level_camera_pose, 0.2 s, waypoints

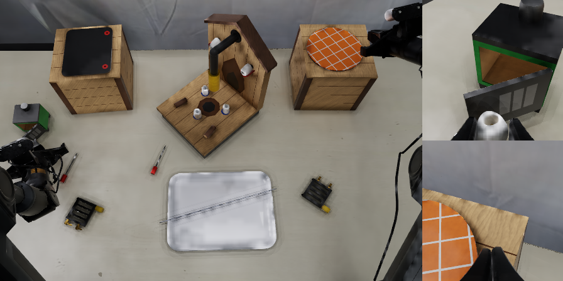R 393 656 614, -30 53 79, 94 0 35, 0. L -466 810 390, -43 41 80, 88 0 48, 18. Camera 852, -1 89 45, 100 1 0
R598664403470553579594500535000 L384703347457541580588500548018

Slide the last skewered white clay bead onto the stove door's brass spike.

L388701346443541572578499562014
